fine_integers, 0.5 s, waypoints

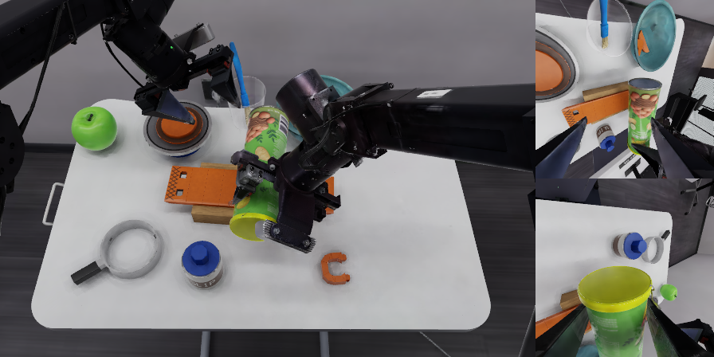R 286 -6 122, -6 56 -82, 11 82 56, 66. L 433 67 163, -7 -52 -85, -7 -85 53, 86. Camera -33 -27 708, 53 1 -85, 0 -100 -1
28556,-609,12191,-1296,-29101,-8963,6608,43349,6716,16276,25852,-1205,-681,8646

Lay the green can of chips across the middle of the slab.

28480,-22,11145,-884,-28961,-9509,5010,43273,6753,16322,25806,-1228,-600,8773
